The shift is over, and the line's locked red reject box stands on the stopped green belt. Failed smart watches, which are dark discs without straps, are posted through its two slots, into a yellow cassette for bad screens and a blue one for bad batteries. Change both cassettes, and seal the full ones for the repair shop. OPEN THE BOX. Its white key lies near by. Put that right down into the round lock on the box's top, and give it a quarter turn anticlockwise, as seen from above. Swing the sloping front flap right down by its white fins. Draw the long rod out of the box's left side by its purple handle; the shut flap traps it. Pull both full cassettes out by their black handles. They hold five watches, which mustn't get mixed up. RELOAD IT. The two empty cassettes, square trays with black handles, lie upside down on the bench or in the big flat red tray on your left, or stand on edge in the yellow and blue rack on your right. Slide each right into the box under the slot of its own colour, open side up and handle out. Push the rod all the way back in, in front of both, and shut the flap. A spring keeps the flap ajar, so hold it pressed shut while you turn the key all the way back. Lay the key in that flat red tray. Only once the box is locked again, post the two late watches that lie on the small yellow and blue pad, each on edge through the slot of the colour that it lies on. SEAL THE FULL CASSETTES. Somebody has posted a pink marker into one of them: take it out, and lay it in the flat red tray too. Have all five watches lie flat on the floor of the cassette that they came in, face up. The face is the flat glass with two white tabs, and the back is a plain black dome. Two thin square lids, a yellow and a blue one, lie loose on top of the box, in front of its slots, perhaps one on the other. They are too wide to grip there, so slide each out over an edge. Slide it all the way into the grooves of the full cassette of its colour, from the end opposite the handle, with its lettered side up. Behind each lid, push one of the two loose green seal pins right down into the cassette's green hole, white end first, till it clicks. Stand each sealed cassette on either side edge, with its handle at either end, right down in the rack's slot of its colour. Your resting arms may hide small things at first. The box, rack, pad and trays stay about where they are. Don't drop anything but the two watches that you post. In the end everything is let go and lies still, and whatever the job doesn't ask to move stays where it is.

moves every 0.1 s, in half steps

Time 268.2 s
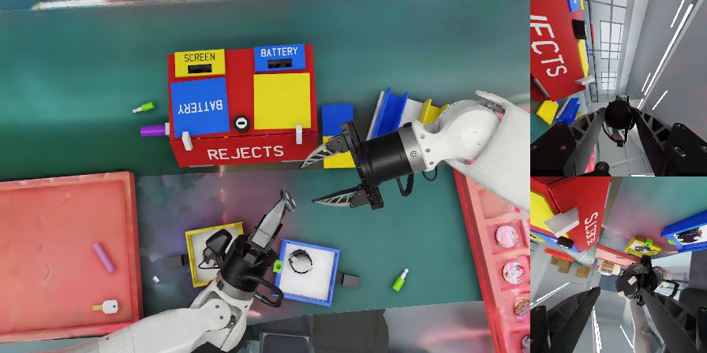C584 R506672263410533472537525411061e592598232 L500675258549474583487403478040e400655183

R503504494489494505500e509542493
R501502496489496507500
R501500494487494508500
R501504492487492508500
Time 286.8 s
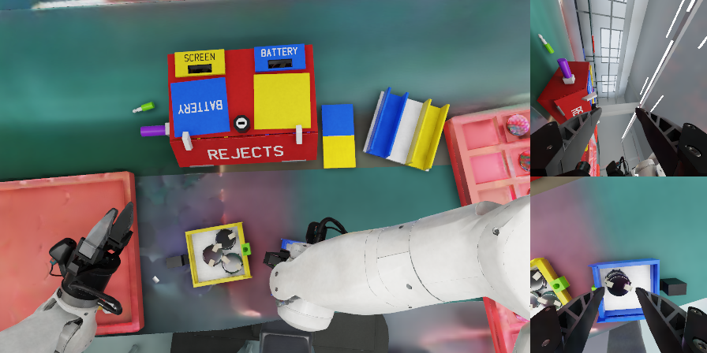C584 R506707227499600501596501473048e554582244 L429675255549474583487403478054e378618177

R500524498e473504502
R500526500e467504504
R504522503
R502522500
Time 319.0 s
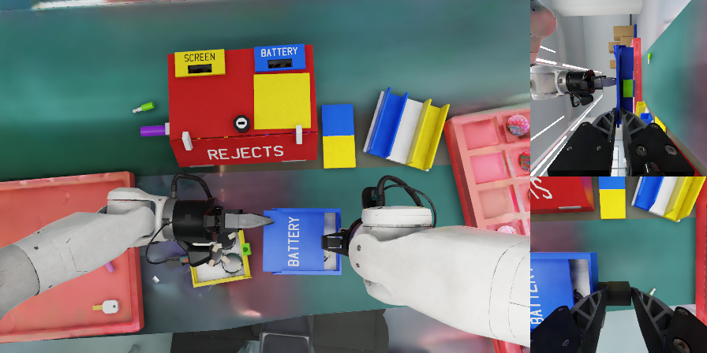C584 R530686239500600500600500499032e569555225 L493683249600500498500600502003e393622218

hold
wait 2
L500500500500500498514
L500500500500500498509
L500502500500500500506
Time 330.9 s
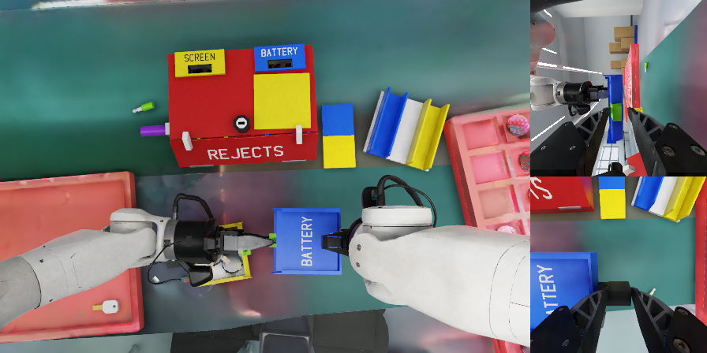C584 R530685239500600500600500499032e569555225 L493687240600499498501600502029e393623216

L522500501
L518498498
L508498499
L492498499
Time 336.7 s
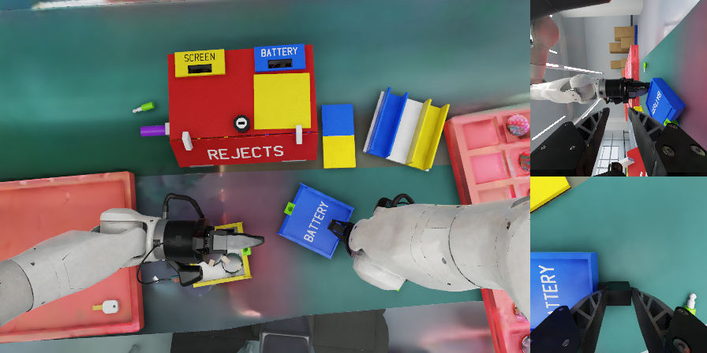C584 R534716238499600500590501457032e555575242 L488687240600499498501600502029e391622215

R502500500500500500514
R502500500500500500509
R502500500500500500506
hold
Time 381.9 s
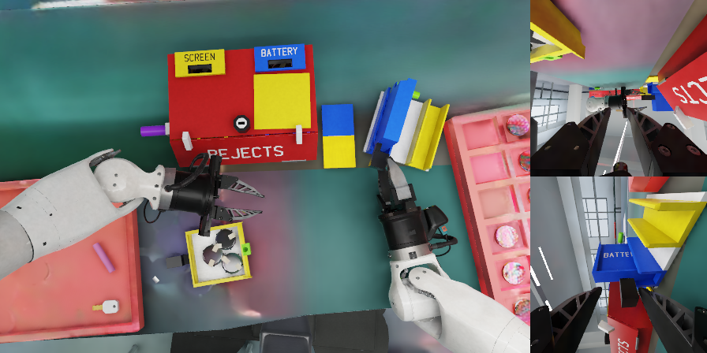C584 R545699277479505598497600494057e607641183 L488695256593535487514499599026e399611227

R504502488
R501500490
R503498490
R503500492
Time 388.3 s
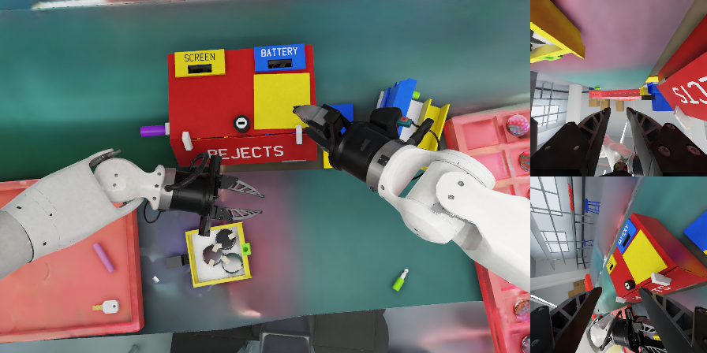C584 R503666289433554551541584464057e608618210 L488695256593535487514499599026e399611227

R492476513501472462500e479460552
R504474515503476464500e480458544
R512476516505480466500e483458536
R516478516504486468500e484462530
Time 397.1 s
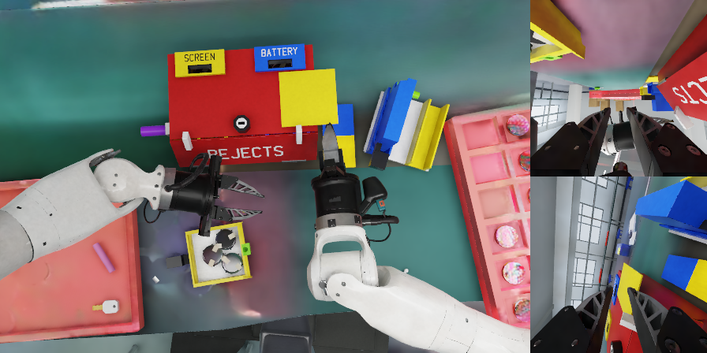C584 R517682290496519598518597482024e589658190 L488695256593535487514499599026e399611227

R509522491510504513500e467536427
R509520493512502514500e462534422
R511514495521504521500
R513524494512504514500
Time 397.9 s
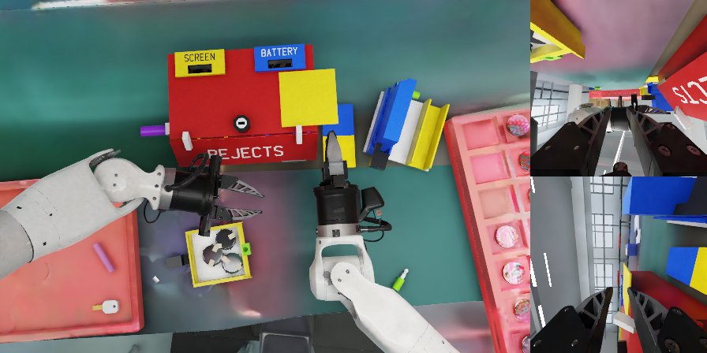C584 R518686288495502600502600498024e577667171 L488695256593535487514499599026e399611227

R506514497505500505500
R504512497
R504512497
R502510498e486504486
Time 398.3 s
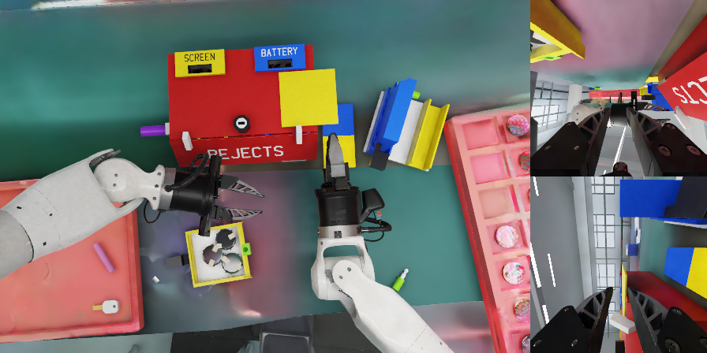C584 R518688288495500600500600500024e576667169 L488695256593535487514499599026e399611227

R502510498e484506484
R506514497
R504512497
R503512496
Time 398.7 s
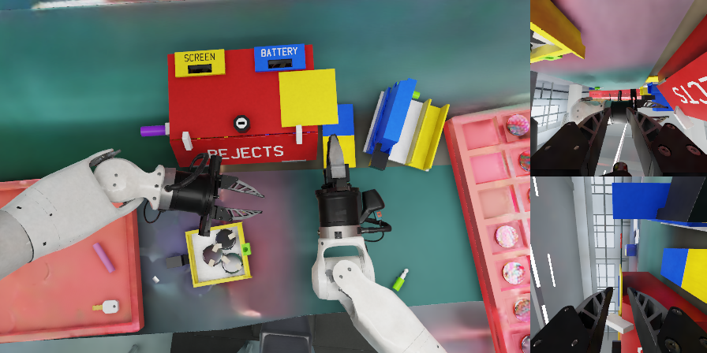C584 R519690288495500600500600500024e574668167 L488695256593535487514499599026e399611227

R503510496
R502508498
hold
hold
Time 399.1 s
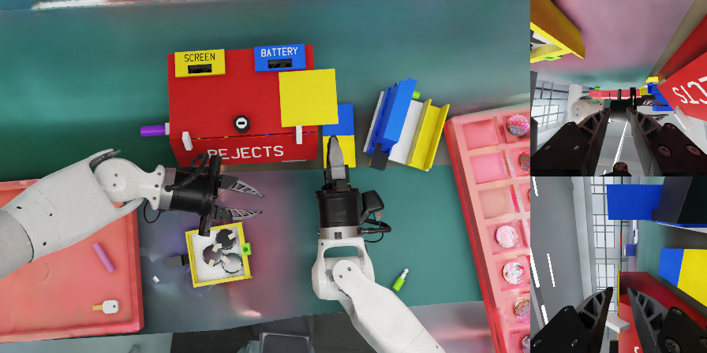C584 R519691287495500600500600500024e573668167 L488695256593535487514499599026e399611227

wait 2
R501500508500500500491
R500500516500500500491
R501500520500500500495
R500500518
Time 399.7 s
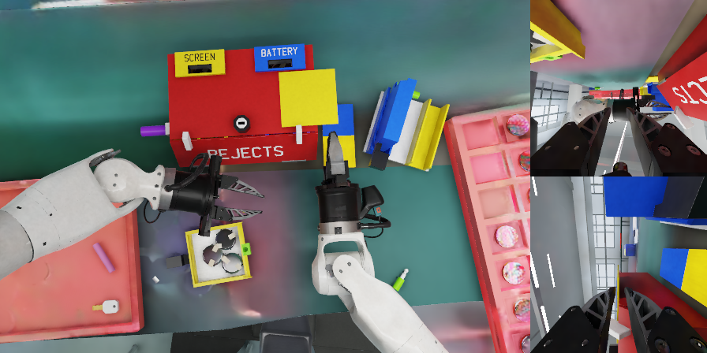C584 R519692290495500600500600500016e573668169 L488695256593535487514499599026e399611227

R500500514
R500498514
R500500514
R500500512
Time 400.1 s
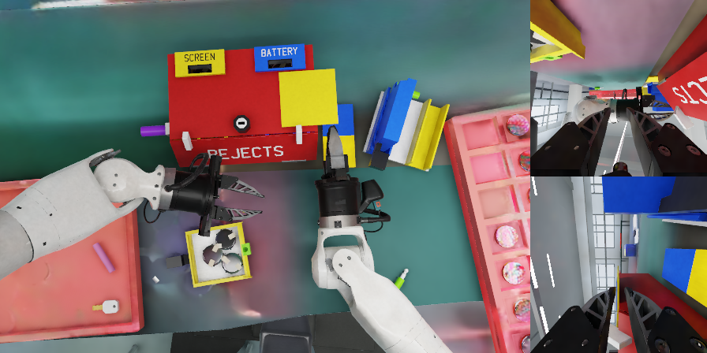C584 R519692292495500600500600500016e572669171 L488695256593535487514499599026e399611227

R500500512
R500500512
R500498512
R501500510
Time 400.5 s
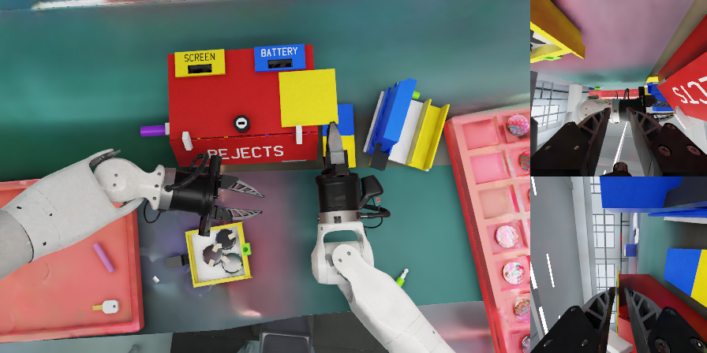C584 R519692294495500600500600500016e572669172 L488695256593535487514499599026e399611227

R499498510
R499500510
R499500510
R501500510
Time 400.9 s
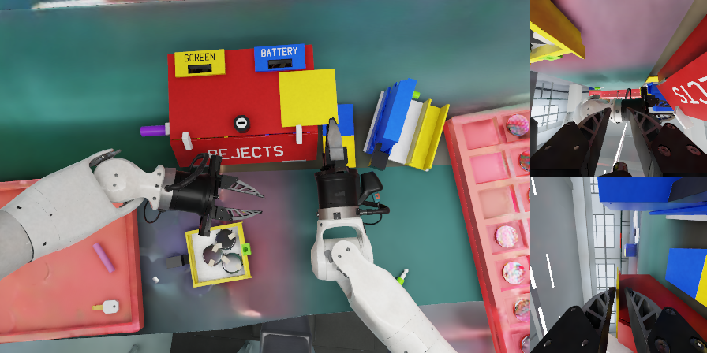C584 R519692296495500600500600500016e571669173 L488695256593535487514499599026e399611227

R500498512
R500498512
R501500508
R501500504500500500484
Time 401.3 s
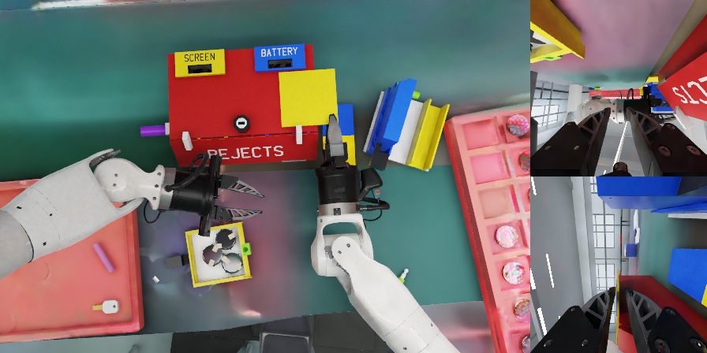C584 R519692298495500600500600500011e571669175 L488695256593535487514499599026e399611227

R500500502500500500484
R500498502500500500495
hold
hold
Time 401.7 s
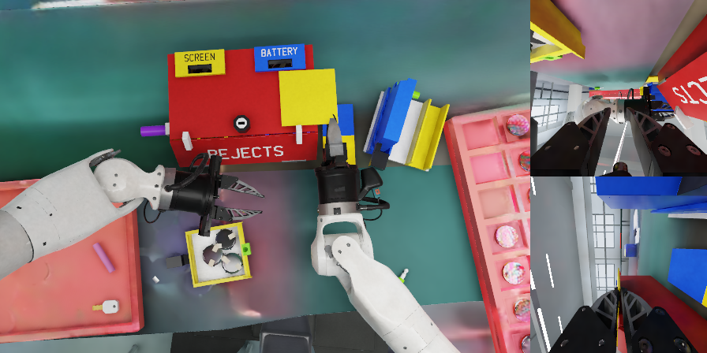C584 R519692298495500600500600500003e570669175 L488695256593535487514499599026e399611227

hold
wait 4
L494502497493496505517
L489504494488494513517
L482504487481492520510
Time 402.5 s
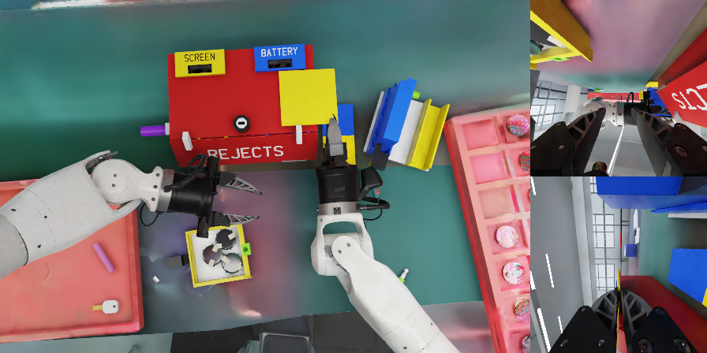C584 R519692298495500600500600500003e570669175 L486696256591540488510506599042e397609226

L478504483477488523500
L475506478475486523500
L474506480475484523500
L474506482476482525500
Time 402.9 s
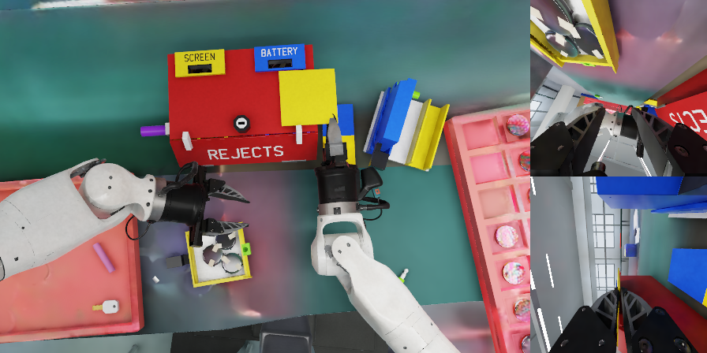C584 R519692298495500600500600500003e570669175 L480698252583554489497525597042e393603223

L474504480478482525500
L475504478477482523500
L474504480477480521500
L474506482479478521500
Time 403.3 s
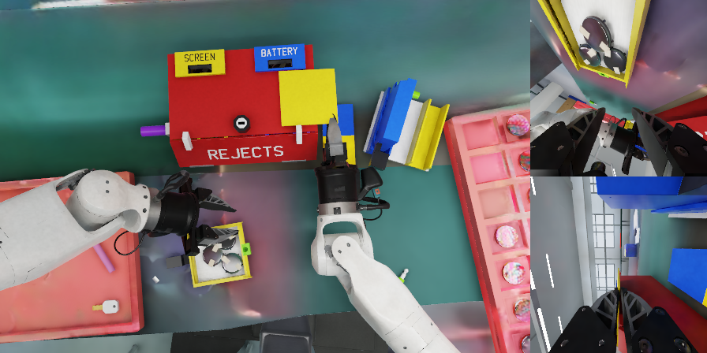C584 R519692298495500600500600500003e570669175 L474699248574567490477538590042e390598218

L474506480479478523500e490476483
L474504480479478523500e492476485
L474504480481478522500
L474506480483476522500
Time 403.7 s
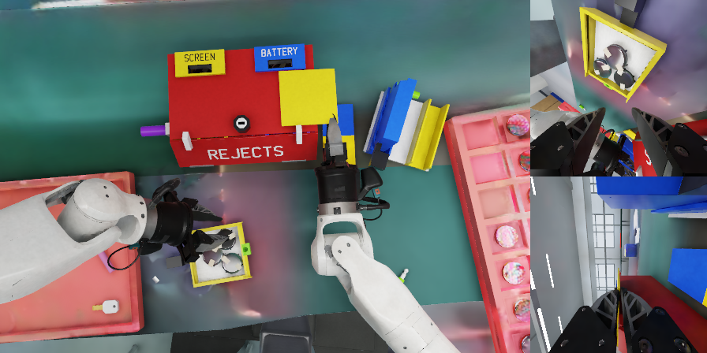C584 R519692298495500600500600500003e570669175 L468701245563577492455545577042e388595214

L473508478483474522500
L475506478483474520500
L474506480483472520500
L474506480485472522500
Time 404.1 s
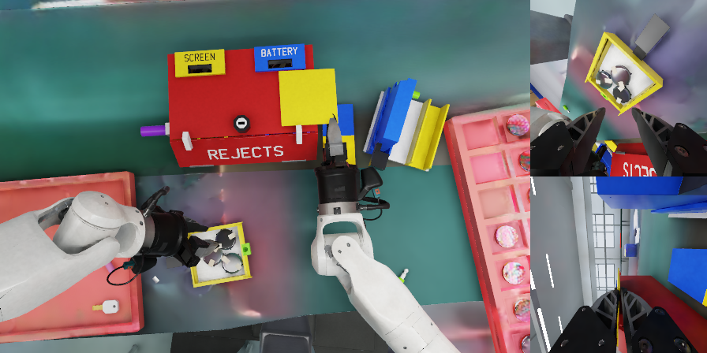C584 R519692298495500600500600500003e570669175 L462703241551586493434544560042e385594208

L473506478487472522500
L475504478489472521500
L475506478489472521500
L475506478489472521500e497492490
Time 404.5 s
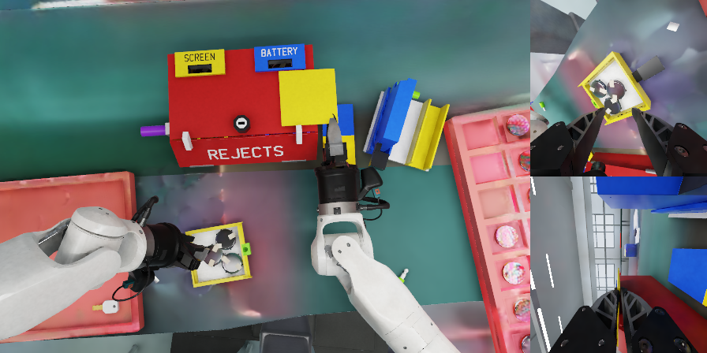C584 R519692298495500600500600500003e570669175 L456705237538592496416537540042e383594204

L472506480489470521500e499492494
L472506480491470521500
L474506480493470521500
L474506480495470522500
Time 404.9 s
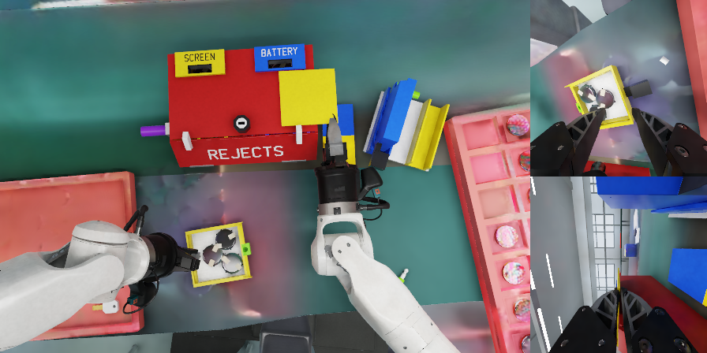C584 R519692298495500600500600500003e570669175 L450706233523597497404524517042e382593203

L474506480497470522500
L486502486498484512500
L488502486499486510500
L483504490498480514500
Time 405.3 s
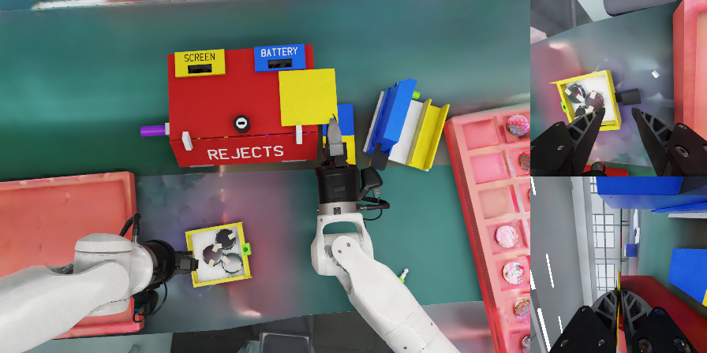C584 R519692298495500600500600500003e570669175 L446707231513599499401513502042e382593203

L486504486498482512500
L493502491499490506500
L493502491499490506500
L489504490501488510500
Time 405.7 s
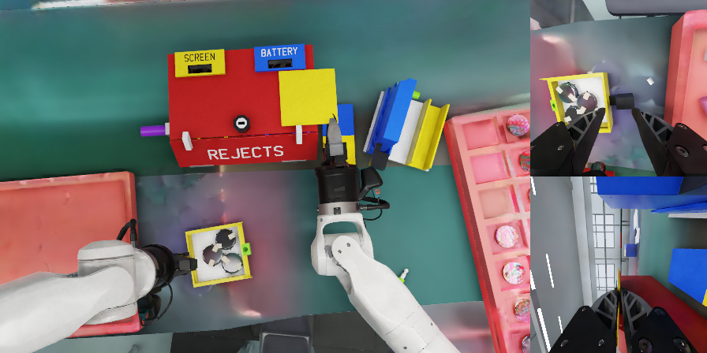C584 R519692298495500600500600500003e570669175 L443708229507600500401507492042e382593203

L489504488501488510500
L493502491499492506500
L495502493499494506500
L495502495499492506500
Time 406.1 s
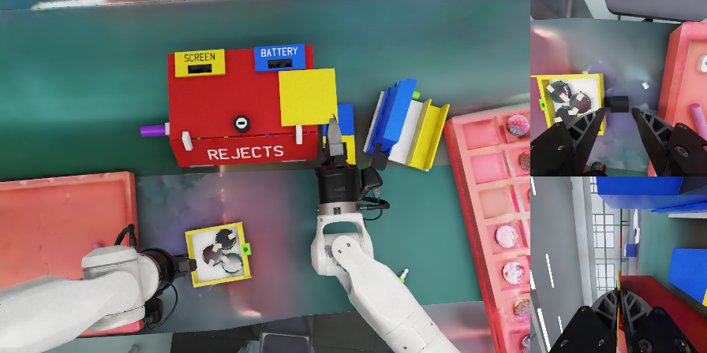C584 R519692298495500600500600500003e570669175 L442708228501600500401501485042e383593205

L497500496
hold
hold
hold
L500510500
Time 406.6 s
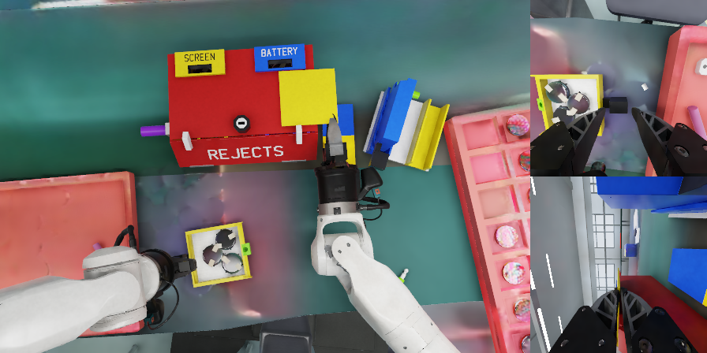C584 R519692298495500600500600500003e570669175 L441708227501600500401501483042e383593206

L500520500
L500516502
L500514502
L500516502
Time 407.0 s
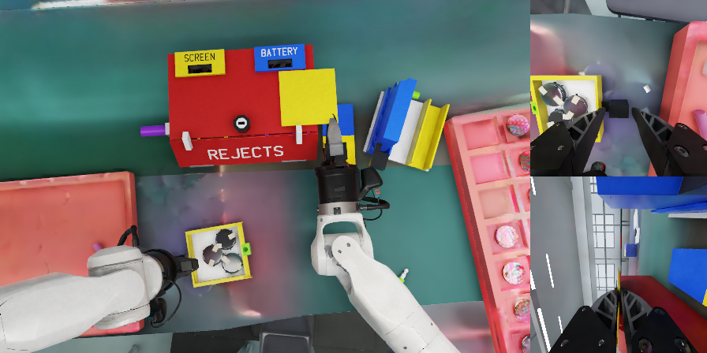C584 R519692298495500600500600500003e570669175 L441712227501600500401501483042e384594208

L500514502
L500514502
L500514502
L498516502
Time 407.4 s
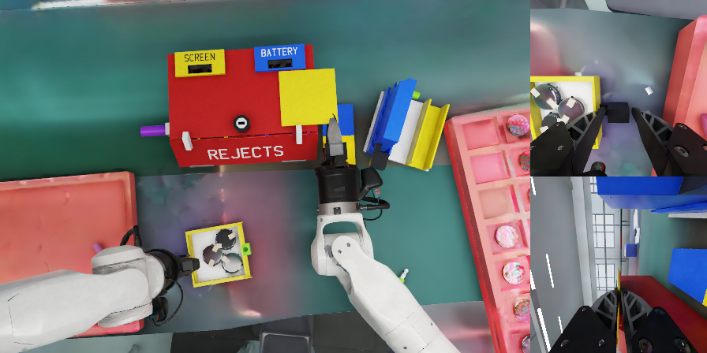C584 R519692298495500600500600500003e570669175 L441714227501600500401501483042e385595210

L500516502
L500510502502500502474
L500504502502500502474
L500500502500502500485
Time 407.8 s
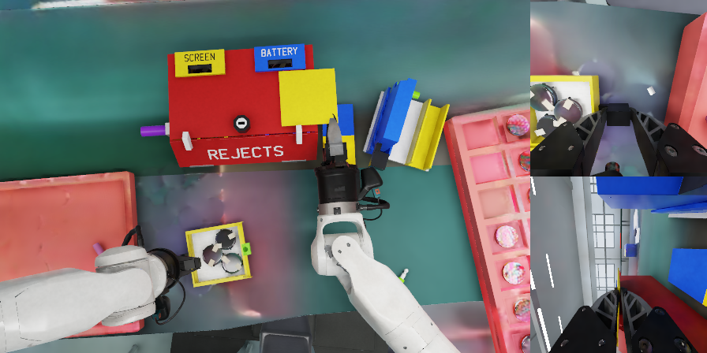C584 R519692298495500600500600500003e570669175 L442716227500600500401500483032e386596212

L500500500500502500486
L500500502500500500486
L500500502500500500486
hold
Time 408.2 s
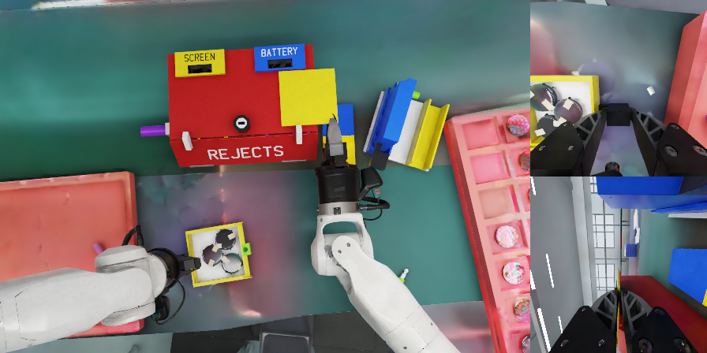C584 R519692298495500600500600500003e570669175 L441716228500600500401500484032e386595212

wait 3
L500482500
L500462500
L509448511502502498490
L517442522502506498490
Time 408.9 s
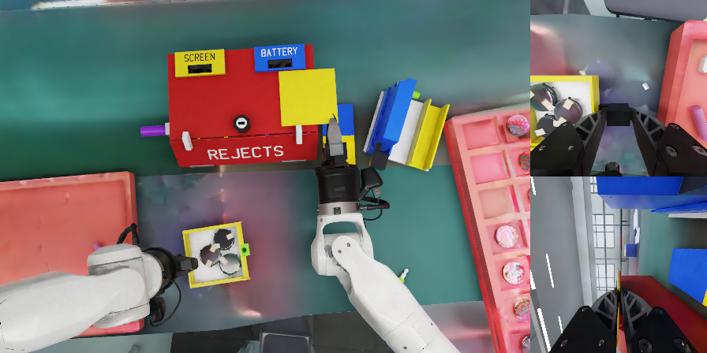C584 R519692298495500600500600500003e570669175 L442708229500600500401500485032e385592208

L525446540502508500490
L529450552502512500490
L529452556502514500490
L526452558502512500490
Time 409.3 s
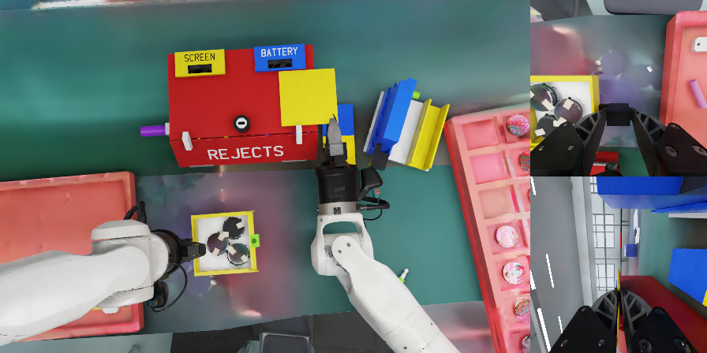C584 R519692298495500600500600500003e570669175 L447698238500600499400500494032e388587212

L527452556502512498490
L527454556502510498490
L520466543502508500490e525470522
L514474534504506501490e520476515
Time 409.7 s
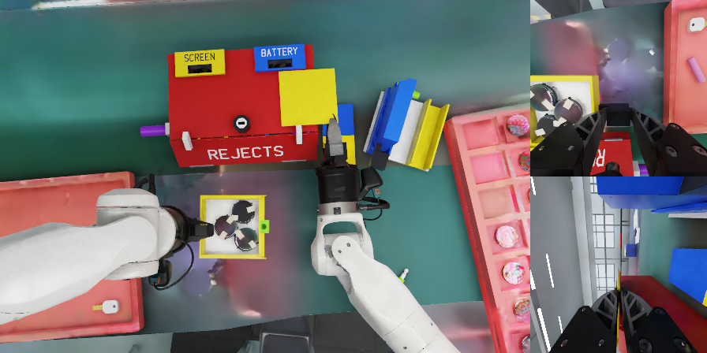C584 R519692298495500600500600500003e570669175 L452691247500600500400500501032e393581217

L506486517
L503494506
hold
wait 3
R500494500
